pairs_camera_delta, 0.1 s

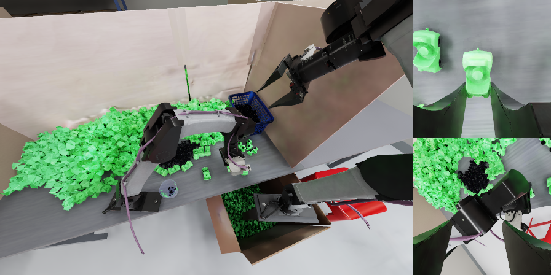R 194 -131 369, -48 17 86, 68 69 24, 65. L 108 120 564, 11 87 48, -98 17 -7, 30. Camera 569, -2 -61 -79

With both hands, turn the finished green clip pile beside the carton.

R: grip=+1 | L: position x=-14 y=+43 z=+26 rotation rx=-8.1 ry=-2.4 rz=+2.7 grip=-30
